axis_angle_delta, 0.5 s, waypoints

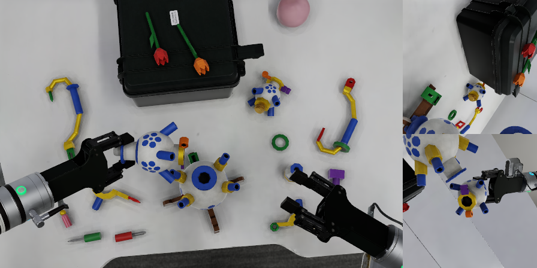R 261 -112 281, 53 84 15, -76 38 53, 52. L 349 141 208, 47 -76 -44, 62 -8 78, 42. Camera 160 27 977, 27 -1 -96, -5 -100 0

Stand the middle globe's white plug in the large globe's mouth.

right position: 0.0 0.0 0.0; rotation: 0.03 -0.89 -0.45 0.1
left position: -4.3 -6.8 0.4; rotation: -0.90 0.42 0.15 28.9; gripper: 0.0
